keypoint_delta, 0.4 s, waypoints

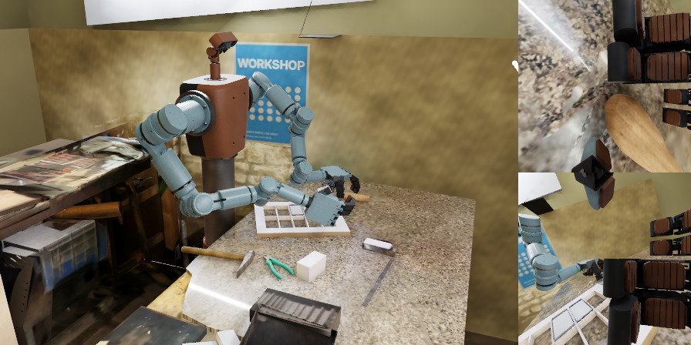R 289 648 1556, 18 -15 97, -66 -75 1, 66, tips -75 -66 114, -90 -144 119, -66 -155 116, -14 -82 62, 5 -92 53. L 397 824 1963, 1 100 0, 64 0 77, 90, tips -78 65 114, -95 166 113, -71 179 110, -12 83 62, 8 92 54. Base. Camera 843, 0 34 94, 100 0 0

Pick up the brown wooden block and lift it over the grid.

R500500500503503500497496500t501500500i500501500m500501500r500500500l500500500 L499501499472501468525500532t503509494i511476502m513470503l500500499 B500500500
